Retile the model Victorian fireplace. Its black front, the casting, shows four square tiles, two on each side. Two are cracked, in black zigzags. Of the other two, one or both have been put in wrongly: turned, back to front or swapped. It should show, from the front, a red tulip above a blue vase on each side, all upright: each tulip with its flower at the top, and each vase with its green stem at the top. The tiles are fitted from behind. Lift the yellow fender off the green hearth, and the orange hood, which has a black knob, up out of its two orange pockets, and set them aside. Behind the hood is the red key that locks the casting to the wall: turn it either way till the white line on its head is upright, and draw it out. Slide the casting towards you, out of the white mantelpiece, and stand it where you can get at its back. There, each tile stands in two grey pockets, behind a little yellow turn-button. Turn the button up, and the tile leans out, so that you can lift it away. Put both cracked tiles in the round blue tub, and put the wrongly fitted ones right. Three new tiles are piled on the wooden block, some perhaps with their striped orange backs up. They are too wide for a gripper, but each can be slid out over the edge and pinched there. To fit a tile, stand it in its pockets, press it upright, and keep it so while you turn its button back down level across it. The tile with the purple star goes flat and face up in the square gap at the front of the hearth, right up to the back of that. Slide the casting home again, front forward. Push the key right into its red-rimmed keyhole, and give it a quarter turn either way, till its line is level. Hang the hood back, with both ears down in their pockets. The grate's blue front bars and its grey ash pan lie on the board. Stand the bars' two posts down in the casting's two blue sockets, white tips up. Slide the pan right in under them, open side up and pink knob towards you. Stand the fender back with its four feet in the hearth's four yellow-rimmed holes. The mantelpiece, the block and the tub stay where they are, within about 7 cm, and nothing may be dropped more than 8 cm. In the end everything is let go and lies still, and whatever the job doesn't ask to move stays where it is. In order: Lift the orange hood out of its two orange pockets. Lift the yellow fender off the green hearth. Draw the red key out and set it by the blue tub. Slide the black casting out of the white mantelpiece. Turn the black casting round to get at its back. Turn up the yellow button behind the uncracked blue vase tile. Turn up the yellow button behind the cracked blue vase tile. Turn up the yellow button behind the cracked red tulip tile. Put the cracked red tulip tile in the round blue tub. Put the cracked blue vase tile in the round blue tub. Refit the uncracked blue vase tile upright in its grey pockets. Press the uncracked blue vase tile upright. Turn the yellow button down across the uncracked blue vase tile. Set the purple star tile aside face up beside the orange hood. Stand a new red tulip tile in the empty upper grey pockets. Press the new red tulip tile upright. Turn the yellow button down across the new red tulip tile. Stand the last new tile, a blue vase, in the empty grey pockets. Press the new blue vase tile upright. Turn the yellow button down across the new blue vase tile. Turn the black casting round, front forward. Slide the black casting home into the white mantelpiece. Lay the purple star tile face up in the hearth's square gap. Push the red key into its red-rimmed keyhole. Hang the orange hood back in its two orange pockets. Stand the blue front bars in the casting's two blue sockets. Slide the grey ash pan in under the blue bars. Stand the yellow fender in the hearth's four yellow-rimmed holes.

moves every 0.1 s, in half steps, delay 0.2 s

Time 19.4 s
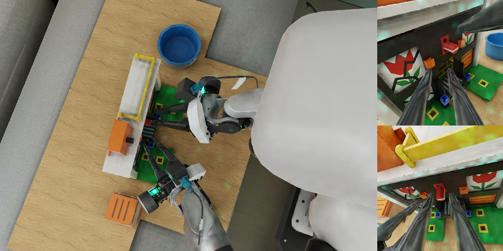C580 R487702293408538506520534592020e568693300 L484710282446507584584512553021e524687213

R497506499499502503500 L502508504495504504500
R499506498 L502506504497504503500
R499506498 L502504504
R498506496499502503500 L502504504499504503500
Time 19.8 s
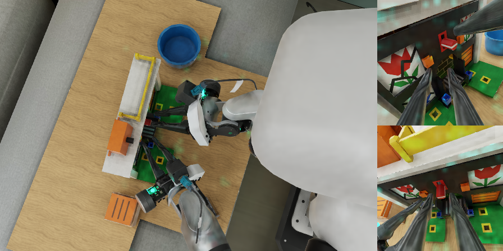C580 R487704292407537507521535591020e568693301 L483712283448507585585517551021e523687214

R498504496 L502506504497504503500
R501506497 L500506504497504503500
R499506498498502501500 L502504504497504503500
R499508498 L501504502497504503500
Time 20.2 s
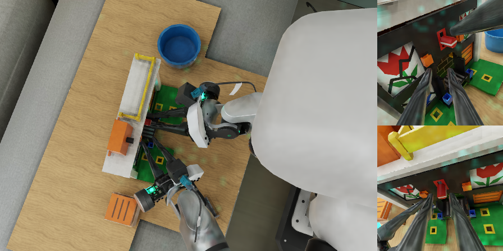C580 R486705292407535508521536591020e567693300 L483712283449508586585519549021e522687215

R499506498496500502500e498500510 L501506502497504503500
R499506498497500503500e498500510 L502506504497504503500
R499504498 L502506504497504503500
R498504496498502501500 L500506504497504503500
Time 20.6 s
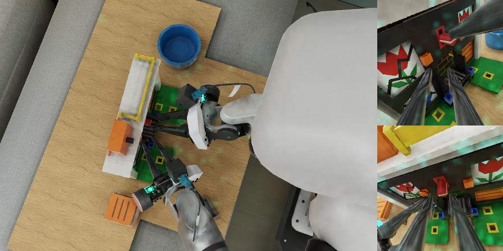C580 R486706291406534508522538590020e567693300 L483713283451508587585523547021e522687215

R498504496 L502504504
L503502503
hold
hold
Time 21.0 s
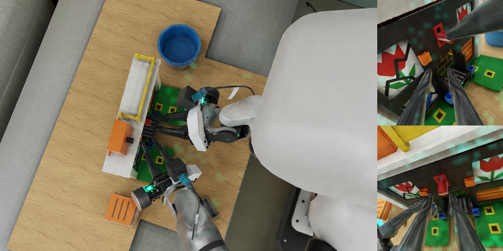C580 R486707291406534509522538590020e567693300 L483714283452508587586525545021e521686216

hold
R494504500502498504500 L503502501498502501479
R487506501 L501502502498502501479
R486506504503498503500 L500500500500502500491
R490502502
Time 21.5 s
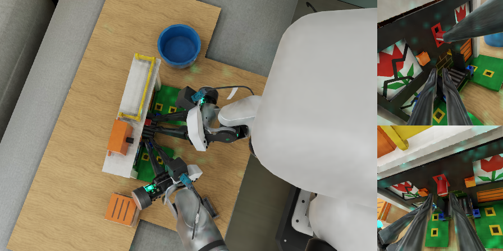C580 R485708291406533508521538590020e566693300 L483714284452508587586525545004e521686216

R492502501
R489500500e486496513
R487502501e485496515
R490502502
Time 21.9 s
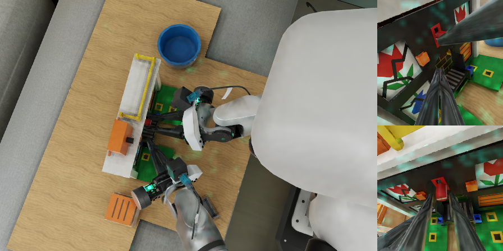C580 R483709291405532508520538590020e564692300 L483714284453508588586525544000e521686216

R492502501
R494500500 L496500502
L494500502
L494500502
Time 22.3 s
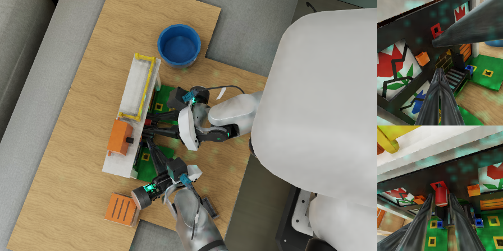C580 R481709291405532508520537591020e562692301 L483714284453508588586525544000e521686216

L495500504
L493500505
Re497498512 L494498502
Re497498512 L496498502
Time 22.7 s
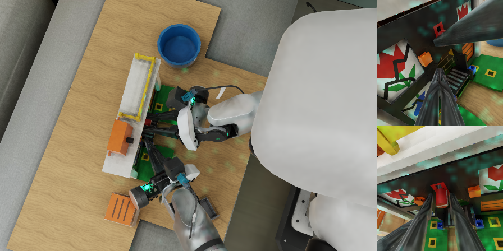C580 R481709291405531508520537591020e562692301 L482715284453509588586525544000e521686217

L496498502
L494500502
L493500503
L493498503
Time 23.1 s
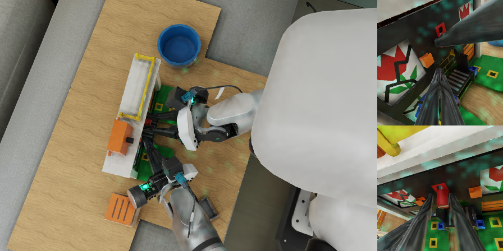C580 R481709291405531508520538590020e561692303 L481714284453509588586525543000e520686218

L494498502
L495498504
L495498504
L496498502
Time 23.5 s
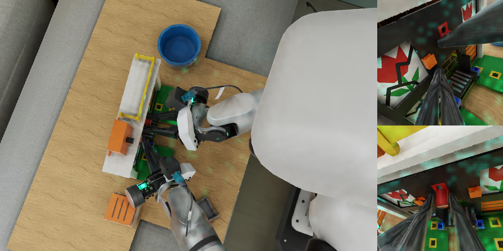C580 R481709291405531508520538590020e561692303 L480715285453509588586526543000e520686219

hold
hold
hold
R500500500501500502479
R500500500501500502479
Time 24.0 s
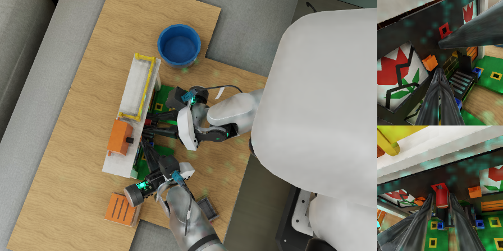C580 R481709291405531508520538590020e561692303 L479714285453509588586525543000e519686219

R502502499500500500489
R502502499499500498489
R500500500500500500489
hold
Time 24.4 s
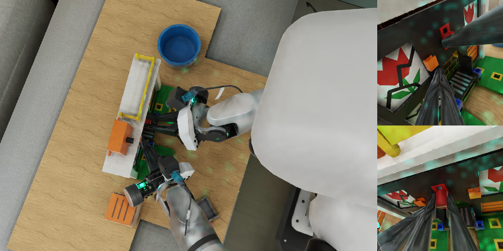C580 R481709291405530508520537591012e561692303 L479714285453509588586525544000e519686220

hold
R502502499483500501490
R501500497467500503490
R502500499461500506490
R502500499461502506490
R502500499463502505490
R500500500464500507490e503500512
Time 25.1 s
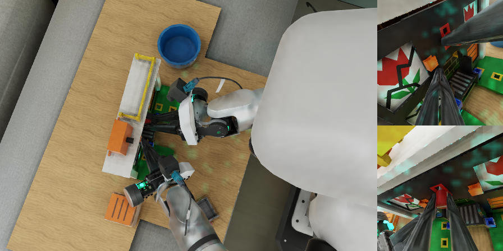C580 R481709291404529502518554582012e562692302 L479714285453509588586525544000e519686220

R500500500462500507490e501500517
R500500500465500509490
R500500500465500509490
R502502499463500509490
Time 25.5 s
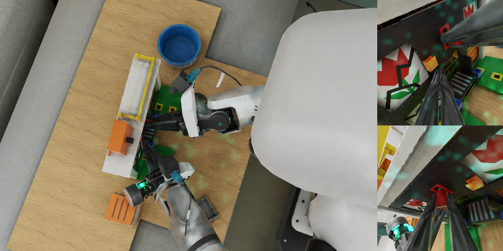C580 R481708291403523494515578560012e563692303 L479714285453509588586525544000e519686220

R502502499463500509490
R500500500462500507490e498500510
R500500500462500507490e495498515
R500500500467500510490
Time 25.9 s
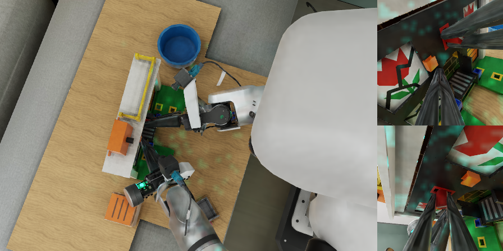C580 R481708291401513489508593536012e564692302 L479714285453509588586525544000e519686220

R500502500465500509490
R500500500463500509490
R500500500463500509490
R500500500463500509490e491498508
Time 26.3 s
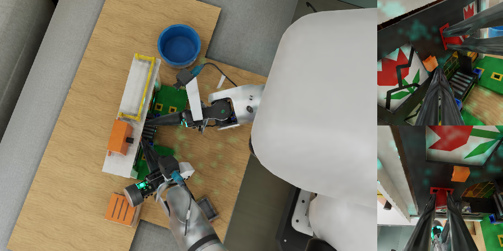C580 R481708291401503487502600510012e563692303 L479714285453509588586525544000e519686220

R500500500465500509490e489496509
R500500500466500508490
R500500500463500509490
R500498500463500509490
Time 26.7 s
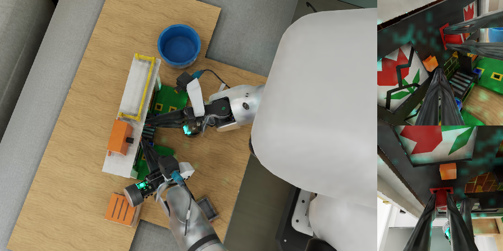C580 R481708291401493487495598482012e561691303 L479714285453509588586525544000e519686220

R500498500480500504490
R502500499
R511500495e508504514
R519500494e518506516
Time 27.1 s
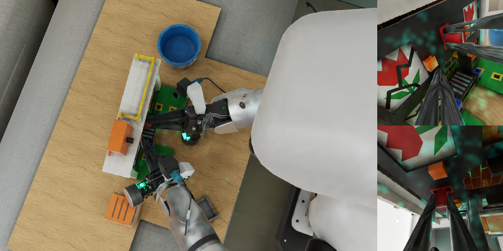C580 R481708291402486490491593464012e560691301 L479714285453509588586525544000e519686220

R523500492
R523500492
R526502494
R526502494
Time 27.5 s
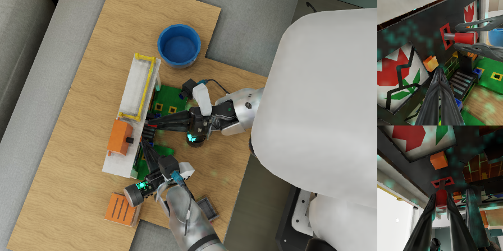C580 R485708290402486490490593463012e563692303 L479714285453509588586525544000e519686220

R523504499507498497490
R522508506517494495490
R521512513526492494490
R518514516530492494490
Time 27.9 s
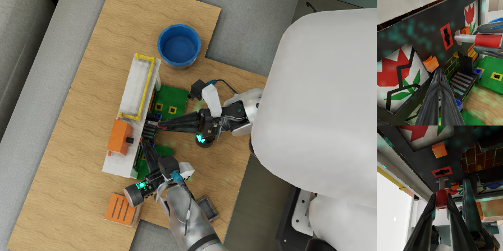C580 R489709290402487488492594467012e568693304 L479714285453509588586525544000e519686220

R517512519532492493490
R517512519531492491490e514496538
R516512517531492491490
R515512515532490493490
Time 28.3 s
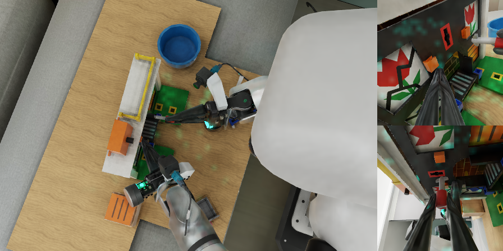C580 R493711294402497480499599489012e572693310 L479714285453509588586525544000e519686220

R516510517530490494490
R517512519530492494490
R516514517532492493490
R516514517531492491490
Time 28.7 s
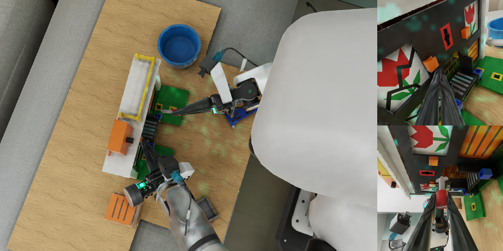C580 R496714297404506475504599510012e574692317 L479714285453509588586525544000e519686220

R516514517530492494490
R518514516531492496490
R518514516530494494490
R516516517530494494490
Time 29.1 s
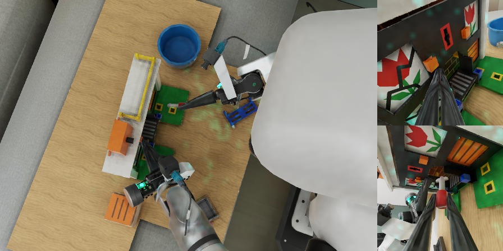C580 R499717301406517472507594533012e576690322 L479714285453509588586525544000e519686220

R515516515531494496490
R515514515529494496490
R515514515529494496490
R516516517529494496490
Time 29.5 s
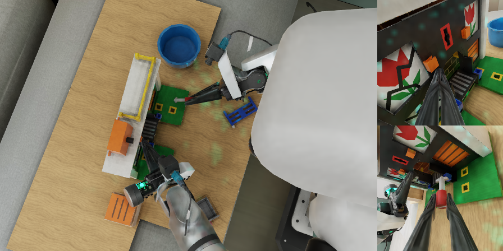C580 R503720305408529473509582557012e578688326 L479714285453509588586525544000e519686220

R515516515530494498490
R515516515530494498490
R516518517530494498490
R515516515527496497490
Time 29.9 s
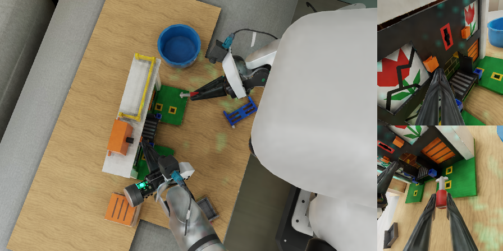C580 R505723308410535476508568572012e579686328 L479714285453509588586525544000e519686220

R510510509516498497490
R508508508515496500490
R511512511521496498490
R511512511519498499490
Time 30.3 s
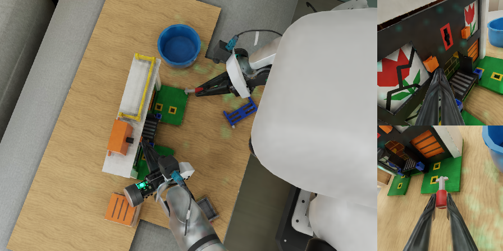C580 R508726311411541481506553585012e580685330 L479714285453509588586525544000e519686220

R508510509517498499490
R508512509516498497490
R508510509514496498490
R508508508513498499490
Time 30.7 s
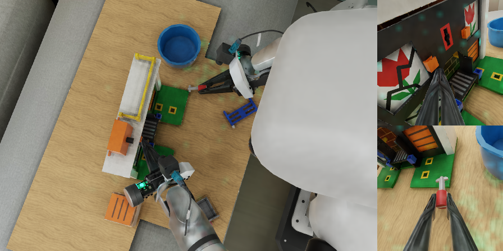C580 R510728314411544485504540591012e580685331 L479714285453509588586525544000e519686220

R505508507513498499490
R507508506511498500490
R505506507511498500490
R504506505508498499490
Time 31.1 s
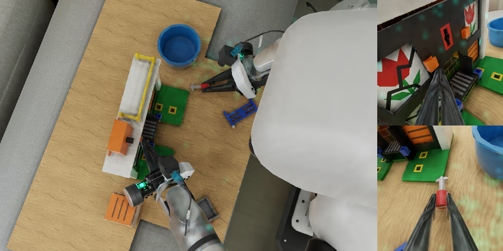C580 R511730315412546487503531595012e581684331 L479714285453509588586525544000e519686220

R504506505508500499490
R504506505508500499490
R503504503
R501504502
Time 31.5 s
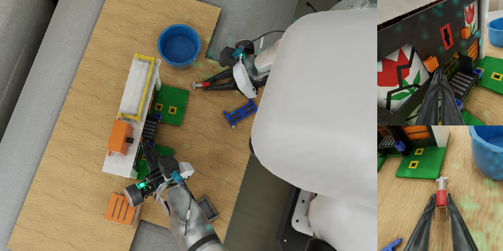C580 R512731316412547490502526597012e581684331 L479714285453509588586525544000e519686220

R501506502502500499490
R500506500
R500506500503498501490
R500506500
